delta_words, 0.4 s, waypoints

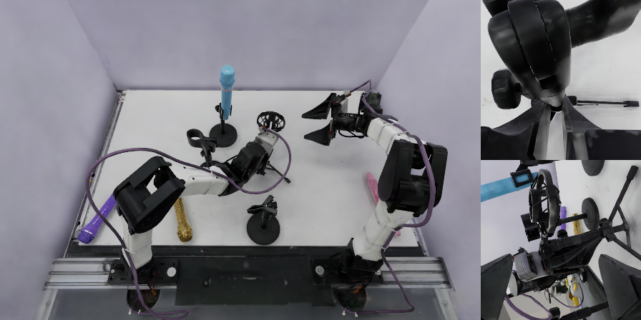R 217 666 534, -88 28 38, 25 96 -15, 91. L 79 769 474, 48 45 76, 84 1 -54, 14. Camera 858, 0 86 52, 100 0 0

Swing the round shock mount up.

R right 0 tipaway 0 open 1 L right 6 down 2 near 1 tipaway 1 cw 1 tipright 1 close 14
